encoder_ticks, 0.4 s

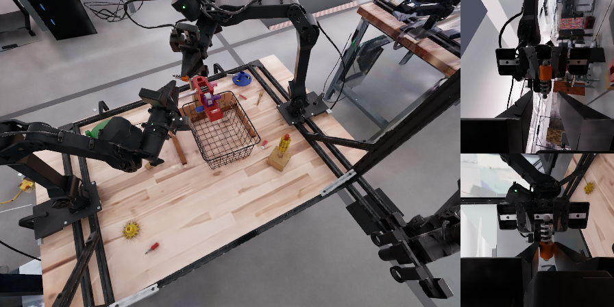R joints -25 98 97 -36 -65 55, 36 -12 364, -68 69 -25, 18 -17 -97, 14. L joints -18 95 53 73 -60 118, 18 32 354, 68 -68 26, 19 -17 -97, 24. Camera -445 102 774, 44 -23 -87, -46 -89 1
1764,3166,3157,1643,1307,2672,14,1843,3127,2654,2874,1369,3387,24

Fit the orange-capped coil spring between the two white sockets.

1764,3166,3157,1643,1307,2672,0,1790,3026,2622,2711,1419,3418,26
